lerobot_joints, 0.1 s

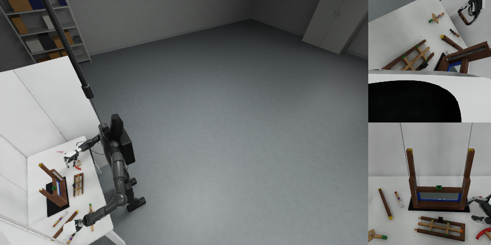R joints -6 -37 21 -24 -36 -1 2, 404 -116 162, 14 83 -55, 62 36 70, 43, tips -61 120 175, -55 187 167, -41 122 106, -58 127 97, -85 124 93. L joints -27 71 -38 18 -5 -13 -13, 482 407 128, 8 -47 -88, 98 -12 15, 82, tips -4 100 190, -5 204 180, 5 124 115, 24 130 113, 45 130 116. Camera -29 1224 1692, -37 -59 -72, -84 53 0
{"right_j1.pos": -5.7, "right_j2.pos": -36.5, "right_j3.pos": 21.3, "right_j4.pos": -24.3, "right_j5.pos": -36.3, "right_j6.pos": -1.0, "right_j7.pos": 2.3, "right_grip.pos": 45, "right_thumb_x.pos": -61.0, "right_thumb_y.pos": 120.3, "right_thumb_z.pos": 174.8, "right_index_x.pos": -55.1, "right_index_y.pos": 186.6, "right_index_z.pos": 166.8, "right_middle_x.pos": -40.7, "right_middle_y.pos": 121.9, "right_middle_z.pos": 105.7, "right_ring_x.pos": -58.5, "right_ring_y.pos": 127.2, "right_ring_z.pos": 97.2, "right_little_x.pos": -85.2, "right_little_y.pos": 123.8, "right_little_z.pos": 92.6, "left_j1.pos": -26.8, "left_j2.pos": 70.8, "left_j3.pos": -38.4, "left_j4.pos": 17.6, "left_j5.pos": -4.9, "left_j6.pos": -12.7, "left_j7.pos": -12.9, "left_grip.pos": 87, "left_thumb_x.pos": -3.9, "left_thumb_y.pos": 100.2, "left_thumb_z.pos": 189.6, "left_index_x.pos": -5.3, "left_index_y.pos": 204.3, "left_index_z.pos": 180.1, "left_middle_x.pos": 4.7, "left_middle_y.pos": 123.7, "left_middle_z.pos": 114.6, "left_ring_x.pos": 23.5, "left_ring_y.pos": 129.6, "left_ring_z.pos": 112.7, "left_little_x.pos": 44.6, "left_little_y.pos": 130.3, "left_little_z.pos": 116.5}

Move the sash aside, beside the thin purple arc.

{"right_j1.pos": -8.7, "right_j2.pos": -36.8, "right_j3.pos": 23.0, "right_j4.pos": -24.4, "right_j5.pos": -38.1, "right_j6.pos": -3.1, "right_j7.pos": 6.4, "right_grip.pos": 52, "right_thumb_x.pos": -60.9, "right_thumb_y.pos": 121.0, "right_thumb_z.pos": 174.7, "right_index_x.pos": -55.0, "right_index_y.pos": 186.0, "right_index_z.pos": 166.8, "right_middle_x.pos": -40.7, "right_middle_y.pos": 121.9, "right_middle_z.pos": 105.7, "right_ring_x.pos": -58.5, "right_ring_y.pos": 127.2, "right_ring_z.pos": 97.2, "right_little_x.pos": -85.2, "right_little_y.pos": 123.8, "right_little_z.pos": 92.6, "left_j1.pos": -26.7, "left_j2.pos": 70.9, "left_j3.pos": -39.2, "left_j4.pos": 12.1, "left_j5.pos": -2.1, "left_j6.pos": -12.6, "left_j7.pos": -12.7, "left_grip.pos": 62, "left_thumb_x.pos": -3.9, "left_thumb_y.pos": 100.1, "left_thumb_z.pos": 189.6, "left_index_x.pos": -5.3, "left_index_y.pos": 204.3, "left_index_z.pos": 180.1, "left_middle_x.pos": 4.7, "left_middle_y.pos": 123.7, "left_middle_z.pos": 114.6, "left_ring_x.pos": 23.5, "left_ring_y.pos": 129.6, "left_ring_z.pos": 112.7, "left_little_x.pos": 44.6, "left_little_y.pos": 130.3, "left_little_z.pos": 116.5}
